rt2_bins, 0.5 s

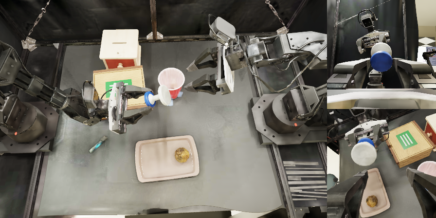R 2 -101 329, 5 85 -52, 96 -19 -21, 61. L -35 8 282, -2 -86 50, -100 3 1, 44. Camera -319 -28 818, 43 0 -90, -3 -100 -1

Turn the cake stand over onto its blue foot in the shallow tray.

0 112 133 131 130 107 146 0 128 128 128 128 128 128 139
